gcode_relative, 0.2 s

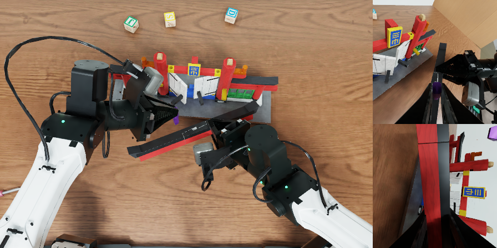R 290 -34 141, 68 56 -48, 46 19 87, 24. L 295 61 219, 26 -85 -45, -73 -48 49, 14. Camera 31 37 885, 33 -1 -94, 1 -100 1

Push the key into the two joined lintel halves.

T1 G91 G1 X0.0 Y0.0 Z0.0 A0.0 B0.0 C0.0 S11.1
T2 G91 G1 X5.3 Y-7.2 Z-5.2 A-1.2 B-0.5 C-1.6 S0.0
